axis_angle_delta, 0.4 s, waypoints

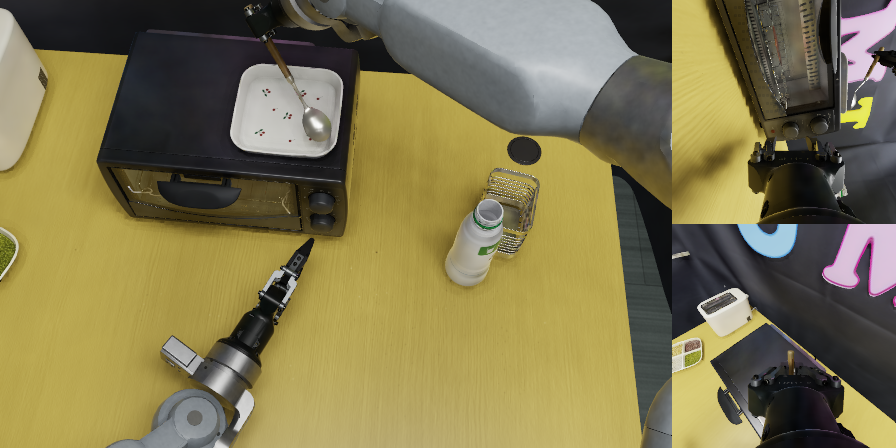R 693 121 342, 46 44 -77, 70 -72 1, 11. L 504 51 83, 91 -40 -6, -2 -21 98, 55. Camera 94 -28 995, 45 4 -89, 8 -100 0

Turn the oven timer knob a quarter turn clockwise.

right position: 0.6 0.6 -4.3; rotation: 0.43 0.43 -0.80 0.2; gripper: 0.0
left position: 3.8 -1.6 -0.2; rotation: -0.77 0.35 -0.53 0.1; gripper: 5.6
